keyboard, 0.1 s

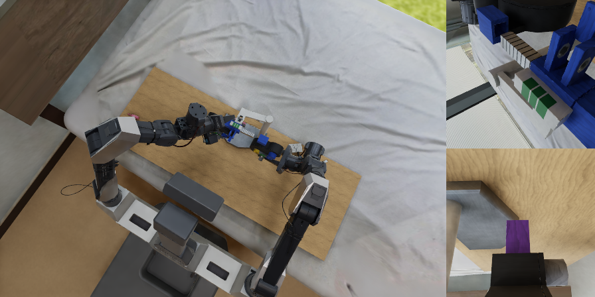R 197 1077 226, -79 46 40, -46 -1 -89, 36. L 25 888 321, 79 46 41, -57 80 19, 30. Camera 1229, 0 97 23, 100 0 0

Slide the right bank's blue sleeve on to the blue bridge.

R> a3 r1 w1 x36 L> x1
